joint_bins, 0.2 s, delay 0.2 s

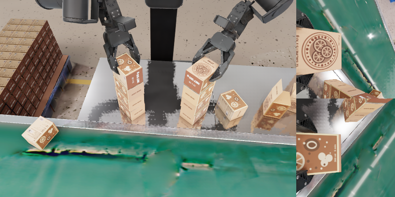R joints -66 -50 54 -112 -137 76 -63, 422 -109 251, 31 29 -91, 68 -73 0, 68. L joints -54 80 -54 -136 96 46 19, 420 165 250, 54 -46 -71, -65 -76 0, 73. Camera 1001 39 859, -60 -7 -80, -10 99 -2

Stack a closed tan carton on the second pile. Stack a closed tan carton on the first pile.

128 128 128 128 128 128 128 224 129 128 128 128 127 127 128 224
